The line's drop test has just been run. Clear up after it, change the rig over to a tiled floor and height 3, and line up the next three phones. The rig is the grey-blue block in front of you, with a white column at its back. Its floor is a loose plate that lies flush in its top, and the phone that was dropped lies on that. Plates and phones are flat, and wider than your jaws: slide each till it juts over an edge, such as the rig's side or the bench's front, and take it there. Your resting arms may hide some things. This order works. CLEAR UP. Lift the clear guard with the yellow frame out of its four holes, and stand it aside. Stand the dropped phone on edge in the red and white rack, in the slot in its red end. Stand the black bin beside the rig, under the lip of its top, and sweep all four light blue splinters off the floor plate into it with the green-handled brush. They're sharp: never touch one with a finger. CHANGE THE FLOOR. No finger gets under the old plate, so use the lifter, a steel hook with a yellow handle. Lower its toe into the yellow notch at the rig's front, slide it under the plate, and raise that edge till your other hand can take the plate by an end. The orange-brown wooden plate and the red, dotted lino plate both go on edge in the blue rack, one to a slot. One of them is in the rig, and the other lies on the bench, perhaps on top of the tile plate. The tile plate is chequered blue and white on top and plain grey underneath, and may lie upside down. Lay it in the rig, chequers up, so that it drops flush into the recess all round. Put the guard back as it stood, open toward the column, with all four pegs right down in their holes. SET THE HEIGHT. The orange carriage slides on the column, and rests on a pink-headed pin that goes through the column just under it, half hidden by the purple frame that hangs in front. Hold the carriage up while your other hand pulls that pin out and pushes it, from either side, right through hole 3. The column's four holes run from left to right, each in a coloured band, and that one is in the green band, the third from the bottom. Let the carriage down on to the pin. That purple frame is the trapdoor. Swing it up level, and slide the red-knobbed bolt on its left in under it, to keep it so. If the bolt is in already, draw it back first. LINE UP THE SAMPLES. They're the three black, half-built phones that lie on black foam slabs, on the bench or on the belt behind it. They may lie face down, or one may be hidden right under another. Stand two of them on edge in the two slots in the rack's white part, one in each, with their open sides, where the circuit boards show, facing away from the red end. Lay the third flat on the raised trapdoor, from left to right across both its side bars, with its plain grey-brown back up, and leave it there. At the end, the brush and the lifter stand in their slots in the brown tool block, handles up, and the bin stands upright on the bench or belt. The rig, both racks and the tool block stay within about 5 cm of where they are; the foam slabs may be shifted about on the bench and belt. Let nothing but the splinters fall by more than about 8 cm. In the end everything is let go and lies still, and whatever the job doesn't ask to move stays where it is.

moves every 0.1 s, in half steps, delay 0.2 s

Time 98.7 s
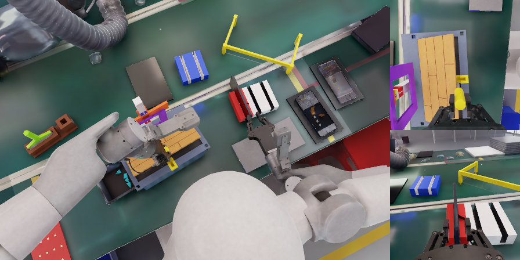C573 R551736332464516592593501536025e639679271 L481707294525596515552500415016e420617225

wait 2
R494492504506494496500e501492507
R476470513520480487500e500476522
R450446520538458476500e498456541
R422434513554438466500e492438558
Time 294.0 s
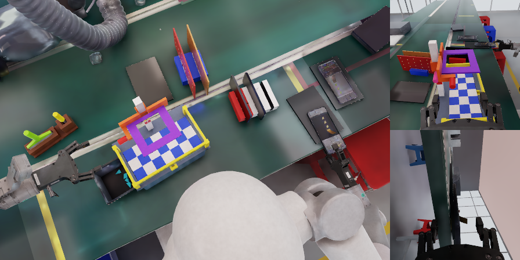C573 R622757310463500593500400500057e614697209 L437689287582525551553499415067e406665178

R500500500500500500469
R500500500499500502480
R500500500499500502494
R500500500500500500493
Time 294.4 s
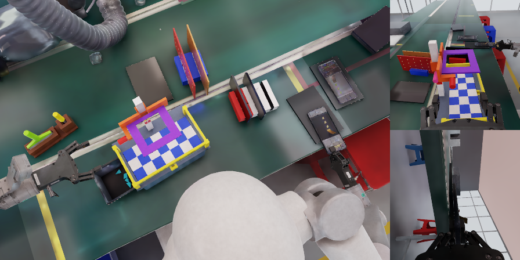C573 R622757310463500593500400500007e614696209 L437689287582525551553499415067e406665178

R500500500500500500493
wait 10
R500478500
R500456500
R483452507495500515493
R466462519488500530493
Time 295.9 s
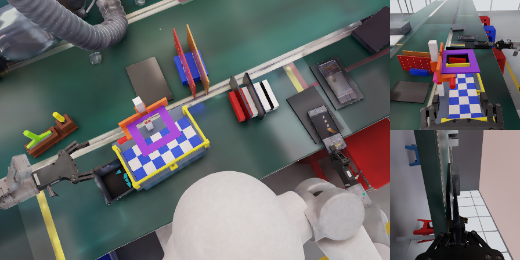C573 R622754311463500593501400500007e614695208 L437689287582525551553499415067e406665178

R456464525487500536493
R456464525487500536493
R456466523486498538493
R456466523486498538493
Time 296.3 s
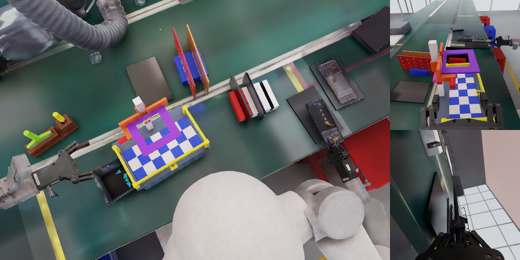C573 R616746315464500593522403508007e613691204 L437689287582525551553499415067e406665178

R455466525485498535493
R452466526485498535493
R453468524485498535493
R453470524484498537493e515478505
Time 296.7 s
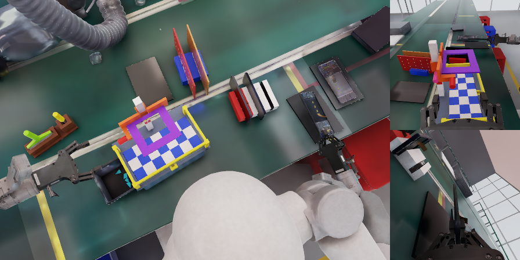C573 R608739321464499593547414517007e616686204 L437689287582525551553499415067e406665178

R453470524484498537493e512482503
R455466525487500536493
R455468525487498536493
R453468524487498536493
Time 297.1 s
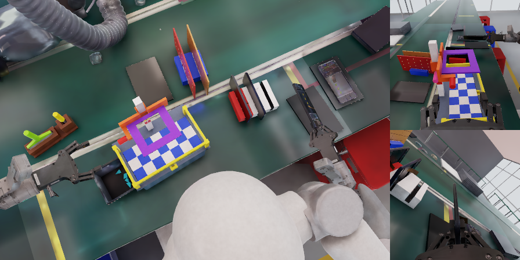C573 R599733327465499594569432525007e619681205 L437689287582525551553499415067e406665178

R469482514492498521493e504496502
R486494502497498505493e493504492
hold
hold
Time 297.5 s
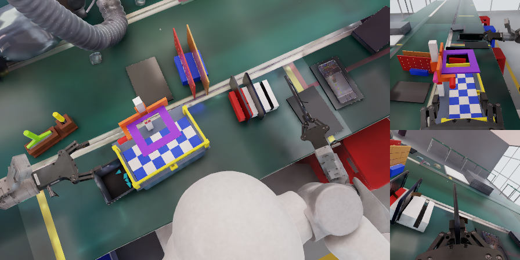C573 R592728330464499593580448531007e623678208 L437689287582525551553499415067e406665178

hold
R494500508499502506493e503506504
R476506526495504524493e507524517
R449512546487504545493e514546536
R424516556482500556493e517558548
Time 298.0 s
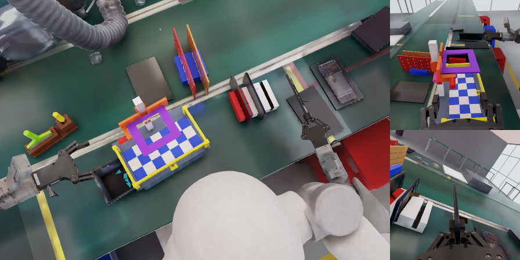C573 R592728332466499594583452529007e623680208 L437689287582525551553499415067e406665178

R409518554481496557493e516560554
R413516542481494548493e511552550
R435508524487494531493e508532535
R469500509496496513493e504514515
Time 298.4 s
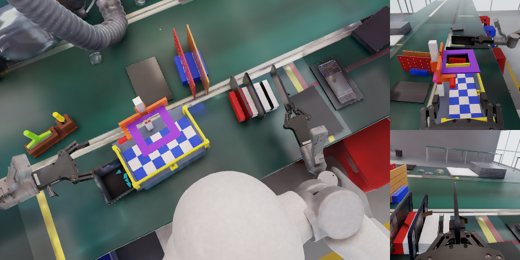C573 R579733342468500595594490532007e625689216 L437689287582525551553499415067e406665178

R490500502
hold
hold
hold
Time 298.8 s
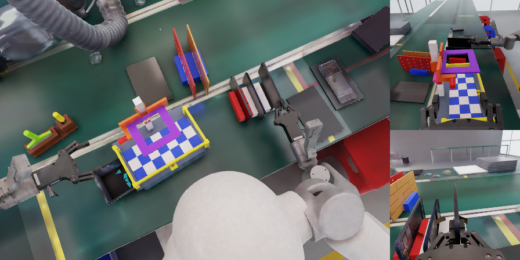C573 R573733344466500594594501534007e626693220 L437689287582525551553499415067e406665178

hold
hold
R499506502e501502503
R499514502e499508506
R499514502501498498493e499510506
R499506502e498506504
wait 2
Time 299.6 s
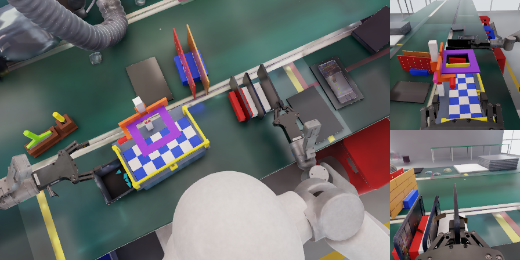C573 R573736344465500594594500535007e626694221 L437689287582525551553499415067e406665178

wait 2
R500502500
R499506502
R499508502
R500508500
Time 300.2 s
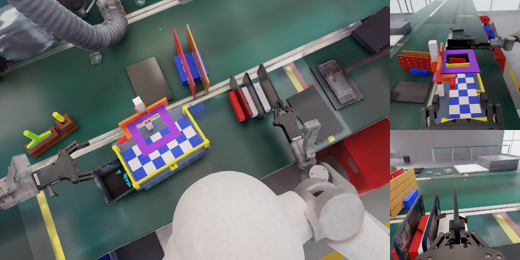C573 R573736345465500594594500535007e626694221 L437689287582525551553499415067e406665178

R500508500
R500508500
R500506500
R500506500
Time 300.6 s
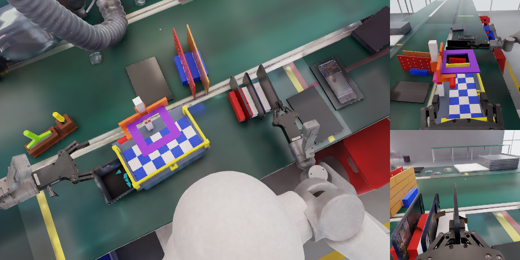C573 R573738345465500594594500535007e626695222 L437689287582525551553499415067e406665178

R500508500
R500508500
R501510498
R501506498
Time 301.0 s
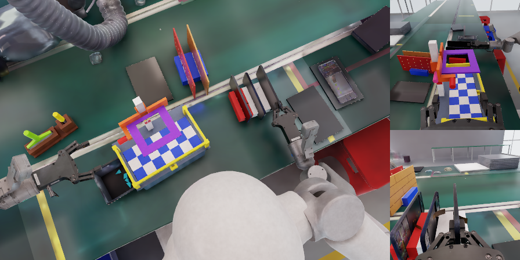C573 R573739345465500594594500535007e625696222 L437689287582525551553499415067e406665178

R500506500
R498506499
R498508499
R500510500
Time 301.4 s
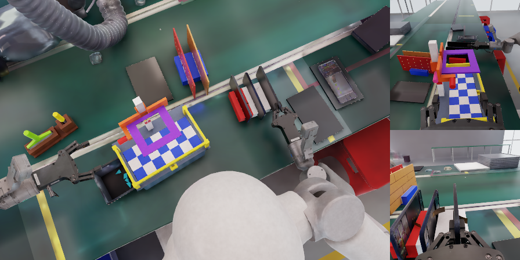C573 R573740345465500594594500535007e625697222 L437689287582525551553499415067e406665178

R500506500
R500506500
R500508500
R500510500
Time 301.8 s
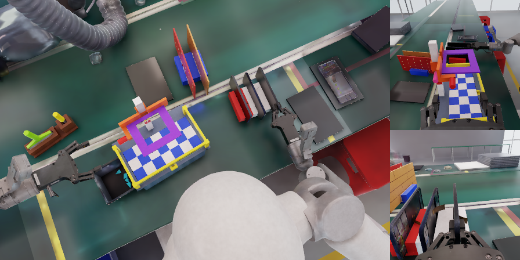C573 R573742345465500594594500535007e625698222 L437689287582525551553499415067e406665178

R500508500
R500506500
R500506500
R501508498
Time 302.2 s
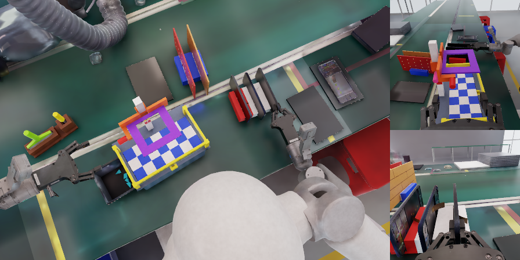C573 R573743345465500594594500535007e624699223 L437689287582525551553499415067e406665178

R501508498
R500510500
R500510500
R501508498
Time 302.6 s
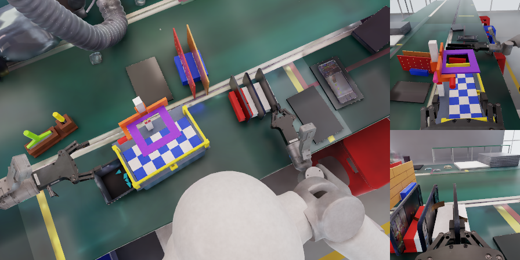C573 R573744345465499594594500535007e624699223 L437689287582525551553499415067e406665178

R502510496
R500500500500500500493
hold
R501500498
hold
R500500500500500500540
R500500500500500500540
R501500498500500500540
